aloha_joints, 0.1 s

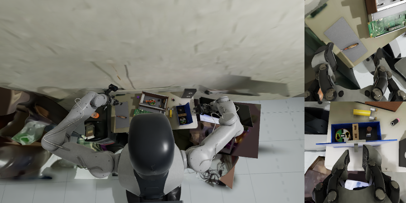R joints 12 -36 -70 -54 -75 -36 -77, 352 -387 84, -6 79 -61, 100 8 0, 26. L joints -14 -21 17 -103 -12 -2 -55, 433 260 206, 21 -36 -91, -51 -83 21, 77. Camera 70 -22 1280, 31 0 -95, -5 -100 -2
[-0.237, -0.369, 0.292, -1.792, -0.214, -0.035, -0.957, 0.64, 0.212, -0.625, -1.227, -0.934, -1.303, -0.630, -1.350, 0.22]

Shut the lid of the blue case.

[-0.237, -0.369, 0.292, -1.792, -0.214, -0.035, -0.957, 0.64, 0.164, -0.645, -1.210, -0.909, -1.283, -0.618, -1.346, 0.22]
